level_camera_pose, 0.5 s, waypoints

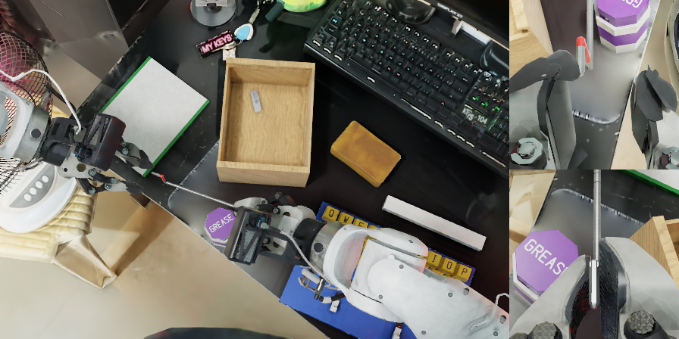R -20 912 182, -77 48 42, 32 -28 90, 3. L -167 895 229, 83 51 -23, -31 8 -95, 24. Camera 1079, 0 97 26, 100 0 0
R495728296423548542532472590003 L458724307583551477469508405024

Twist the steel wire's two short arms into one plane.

R495728295424548544532468589000 L458723309583550474467506406024
